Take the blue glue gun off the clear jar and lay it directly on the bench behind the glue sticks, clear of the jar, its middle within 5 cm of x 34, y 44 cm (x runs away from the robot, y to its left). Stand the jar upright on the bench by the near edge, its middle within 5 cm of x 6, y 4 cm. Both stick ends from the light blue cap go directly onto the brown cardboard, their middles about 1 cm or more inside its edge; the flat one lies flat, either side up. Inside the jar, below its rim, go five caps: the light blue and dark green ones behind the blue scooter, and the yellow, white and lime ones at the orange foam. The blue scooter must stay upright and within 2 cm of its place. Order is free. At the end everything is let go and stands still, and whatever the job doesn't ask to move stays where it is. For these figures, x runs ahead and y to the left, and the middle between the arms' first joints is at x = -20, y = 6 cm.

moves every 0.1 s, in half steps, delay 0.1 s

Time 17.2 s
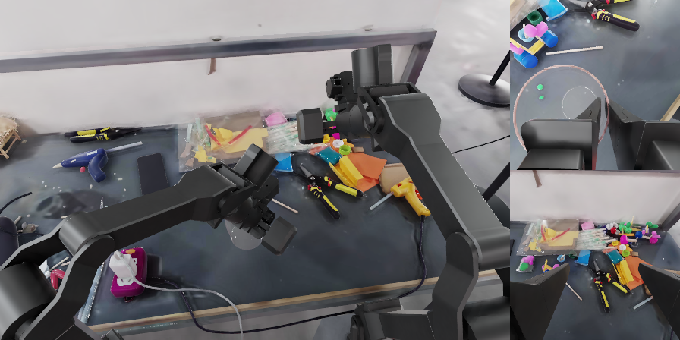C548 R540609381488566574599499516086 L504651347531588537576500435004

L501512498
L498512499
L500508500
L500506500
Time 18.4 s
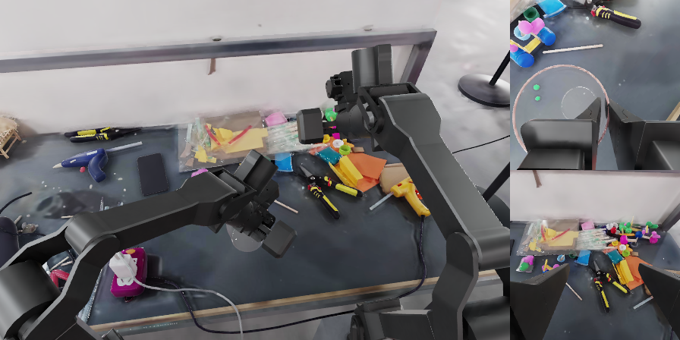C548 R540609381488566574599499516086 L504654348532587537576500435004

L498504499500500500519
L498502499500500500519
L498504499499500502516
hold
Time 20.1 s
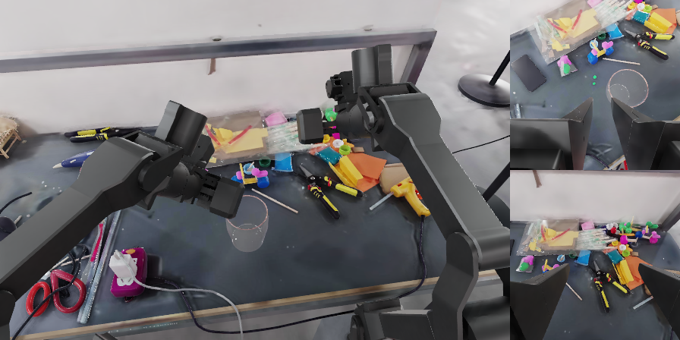C548 R540609381488566574599499516086 L474623350518582555593503465022

L398434503509468496500
L398434503509468496500
L396434502509468496500
L397434500509468496500
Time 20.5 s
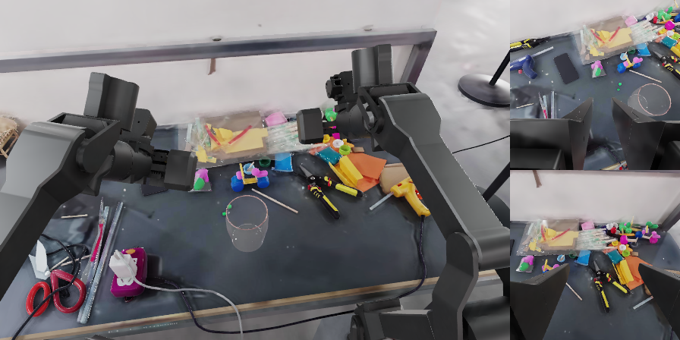C548 R540609381488566574599499516086 L453610351507578563599501488022

L440460501505480498500
L482486499503494499500
hold
hold
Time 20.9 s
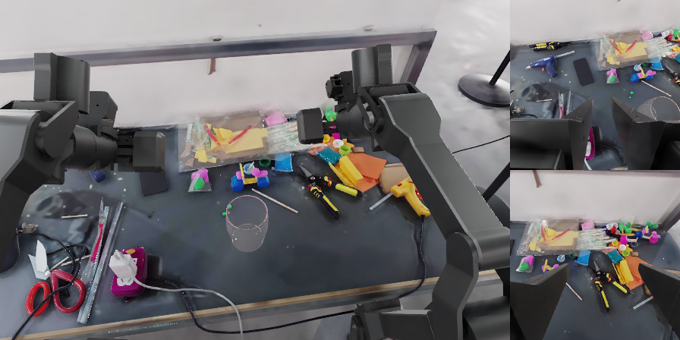C548 R540609381488566574599499516086 L443603352501575566600500499022

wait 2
R502502505
R505510519496502500500
R512520536489506499500
R518532554485508498500
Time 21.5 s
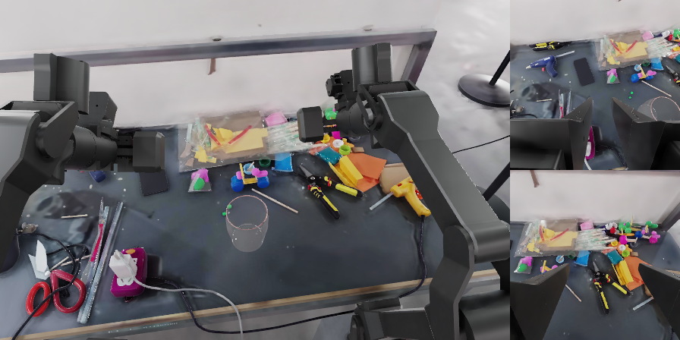C548 R541611384489567573599499515086 L443603352501575566600500499022

R527546567480510498500
R533560577478512499500
R539572583476512498500
R547586585473514499500
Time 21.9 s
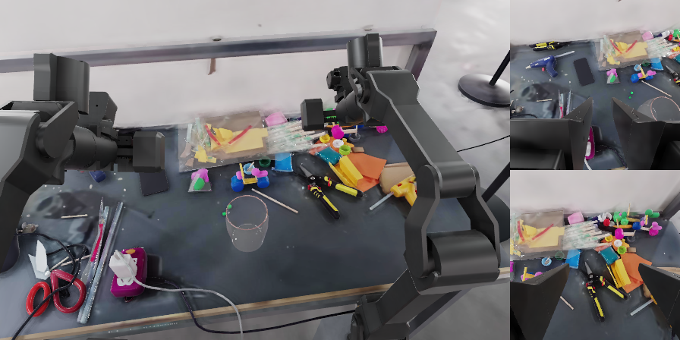C548 R546621397495577564600500508086 L443603352501575566600500499022

R551598581472514501500
R555606574474514502500
R556610563476514503500
R555608553477512501500
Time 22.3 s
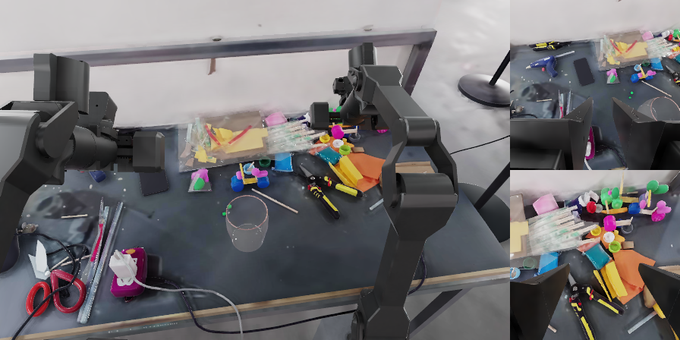C548 R557641413501587549600500498086 L443603352501575566600500499022

R548600540478510502500
R541586529483508502500
R531568519487508502500
R518540510493504501500
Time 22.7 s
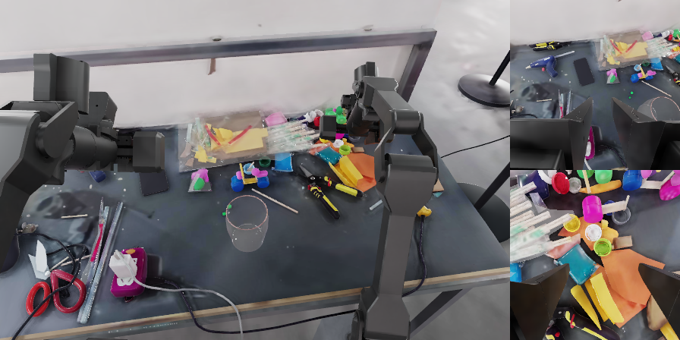C548 R566661420503593536600501491086 L443603352501575566600500499022

R507516504
hold
hold
hold
